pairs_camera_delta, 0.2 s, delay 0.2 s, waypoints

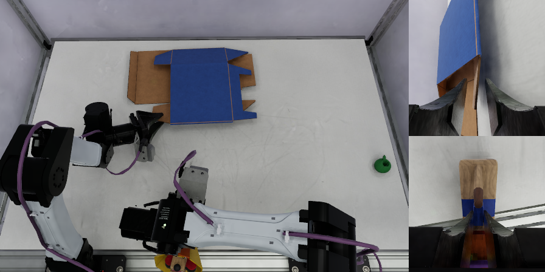R -39 204 750, 10 -4 99, 98 17 -10, 13. L -131 -47 925, 92 -21 33, -2 82 57, 25. Camera 869, -1 -42 -91

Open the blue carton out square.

R: position x=-2 y=-6 z=-30 rotation rx=+0.1 ry=-0.1 rz=-0.1 grip=+24 | L: position x=+16 y=-5 z=+4 rotation rx=+3.2 ry=-0.2 rz=-0.5 grip=-10
